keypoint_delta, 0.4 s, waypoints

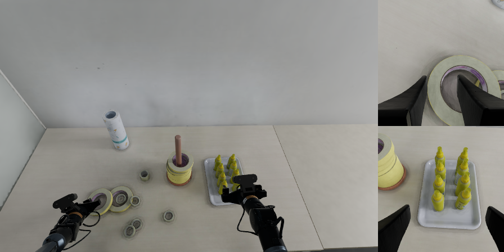R 207 760 348, -8 66 75, 99 -1 11, 99. L -435 891 325, -21 70 68, 88 -17 44, 38. Camera 963, 1 75 66, 100 -2 0

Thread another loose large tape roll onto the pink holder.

R517500470518501516529496490 L500503497497503497505501501
